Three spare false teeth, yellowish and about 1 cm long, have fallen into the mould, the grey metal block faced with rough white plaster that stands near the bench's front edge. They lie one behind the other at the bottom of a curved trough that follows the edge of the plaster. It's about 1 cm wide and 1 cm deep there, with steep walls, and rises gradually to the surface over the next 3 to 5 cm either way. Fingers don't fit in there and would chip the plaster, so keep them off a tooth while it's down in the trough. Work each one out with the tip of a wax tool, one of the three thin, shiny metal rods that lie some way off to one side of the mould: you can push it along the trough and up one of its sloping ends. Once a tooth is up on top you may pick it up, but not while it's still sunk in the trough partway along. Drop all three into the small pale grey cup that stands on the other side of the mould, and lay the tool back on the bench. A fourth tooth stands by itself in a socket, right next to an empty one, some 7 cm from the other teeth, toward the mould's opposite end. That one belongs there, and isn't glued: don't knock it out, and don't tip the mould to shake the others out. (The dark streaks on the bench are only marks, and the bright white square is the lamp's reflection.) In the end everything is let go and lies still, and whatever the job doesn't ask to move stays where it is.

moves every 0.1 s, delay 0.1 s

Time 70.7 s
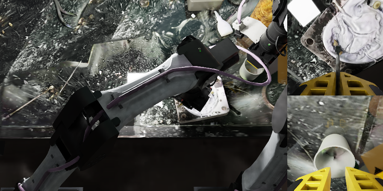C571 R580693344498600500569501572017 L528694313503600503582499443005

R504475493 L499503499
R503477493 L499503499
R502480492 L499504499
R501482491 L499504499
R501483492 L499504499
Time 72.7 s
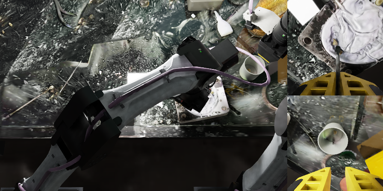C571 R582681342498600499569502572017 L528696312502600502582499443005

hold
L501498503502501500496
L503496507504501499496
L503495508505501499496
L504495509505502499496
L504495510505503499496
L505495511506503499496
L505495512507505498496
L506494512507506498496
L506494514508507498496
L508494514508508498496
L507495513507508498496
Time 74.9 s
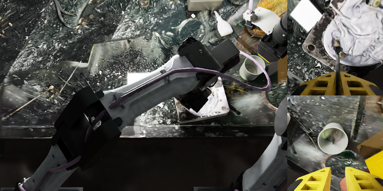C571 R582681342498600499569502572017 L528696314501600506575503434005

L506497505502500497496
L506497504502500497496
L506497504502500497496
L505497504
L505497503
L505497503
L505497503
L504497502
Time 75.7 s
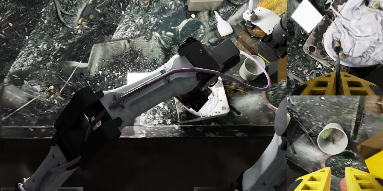C571 R582681342498600499569502572017 L528696315502600507574504433005

L504497502
L503498501
L503498501
L503498500
L501498499
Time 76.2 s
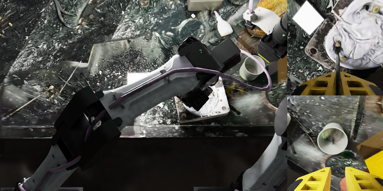C571 R582681342498600499569502572017 L528695316503600509574504433005

L501498499
L501496500500500500496
L501494501501501500496
L502494502501502500496
L498497500500502501496
L494500498499502503496
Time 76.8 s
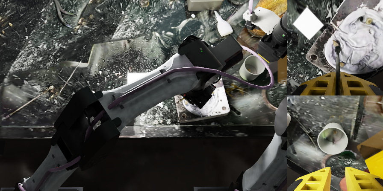C571 R582681342498600499569502572017 L531694318507599513574503433005

L491502496499502505496
L492502496499501504496
L493501497499500504496
L494501497499499503496
L495500498499499503496
L496500498499499502496
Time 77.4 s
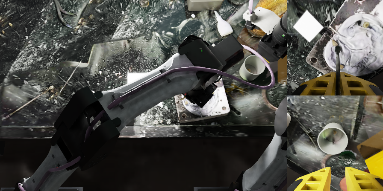C571 R582681342498600499569502572017 L532693318508599513573503432005

L496499499
L494501497499498503496
L493501497498497503496
L491502495498495504496
L490503493497493504496
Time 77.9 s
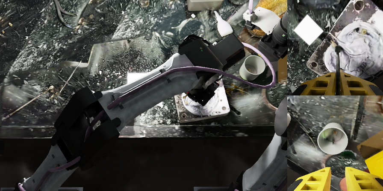C571 R582681342498600499569502572017 L533693319510598515573503432005

L490504493496494504496
L489504492496495505496
L489504492496497505496
L489504492496497505496
L488504492496498505496
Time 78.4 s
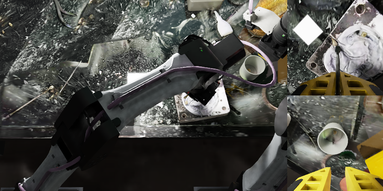C571 R582681342498600499569502572017 L534693320511598516576502435005

L487504492496498506496
L487504492496498506496
L488504493497498506496
L490503494497499505496
L490503494497500505496
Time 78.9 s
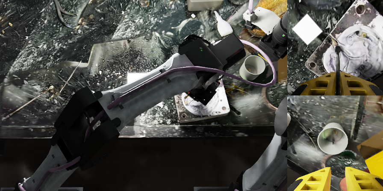C571 R582681342498600499569502572017 L534693319511598515577501436005

L492503495498500504496
L499502499
L503501502
L504501502
L504501502
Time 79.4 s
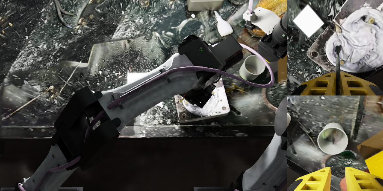C571 R582681342498600499569502572017 L530693317506599512577503437005

L504501502
L503501502
L502501502
hold
hold
hold
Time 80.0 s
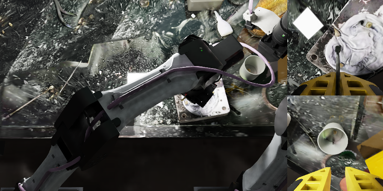C571 R582681342498600499569502572017 L531693318507599513577503437005

L499502500
L499502500
L499502500
hold
L498500498499500501496
L497498496498500501496
L496491496
L496484496
L497477496
L500471497
L488473496500508500496
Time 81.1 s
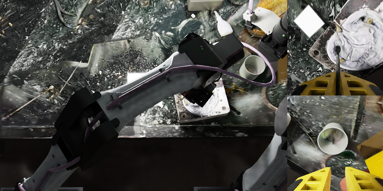C571 R582681342498600499569502572017 L531690317506599512577503437005

L475476495501516502496
L466477493502523503496
L464469497504527500496
L468464501506529497496
L471467501506530497496
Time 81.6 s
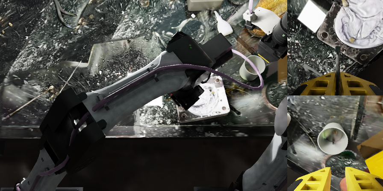C571 R582681342498600499569502572017 L520688315501600509564506423005

R488500496500494500500 L474473501506531497496
R476500493500487500500 L475478500506532498496
R466499489500481500500 L475481500506532498496
R460491490503476500500 L475480500506532498496
R462484492506474500500 L475481501506532498496
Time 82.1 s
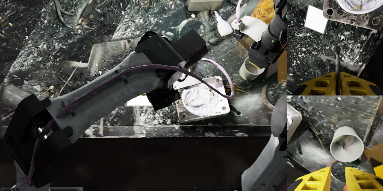C571 R575685339498600493560507580017 L508684314503599511535509407005

R465483493507473500500 L475482500506532497496
R467486493506473500500 L474484500506532498496
R467489492504473500500 L473485499506532498496
R467490491504473500500 L472486499506532497496
R467489491504472501500 L470488498506532497496
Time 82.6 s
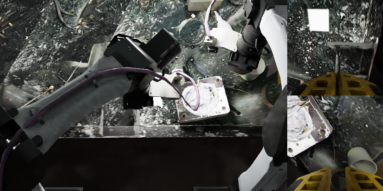C571 R561684334499600494531506595017 L496683314504599512501512401005

R466489490505473501500 L466489497505528497496
R466489490505473501500 L465490497504524496496
R476490493504480501500 L477490497504517495496
R476495494504481501500 L491489498503512495496
R476499494504482501500 L504489498502509494496
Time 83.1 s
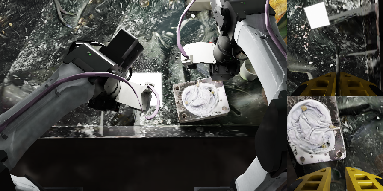C571 R548684330500600494499506600017 L481684314505599514477514404005

R476500493504483501500 L506489499502506494496
R480502495504487501500 L506490498501505495496
R488502499505493501500 L505490497501504495496
R494503501505497501500 L504490497501503496496
R495502502505498501500 L503492498501501496496
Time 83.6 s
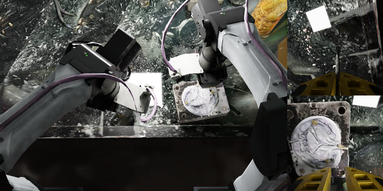C571 R541689327501600493483507598017 L482683314508599514471516405005

R494500502505498501500 L502495499
R494500502505498501500
R495500502504498501500
R495500502504499501500
R496499502504499501500
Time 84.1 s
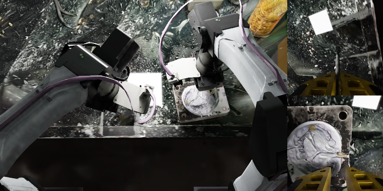C571 R540693327501600495482505598017 L482681314511598515471518406005

R496498501503499501500
R497495501
R497494501
R497493501
R497494500
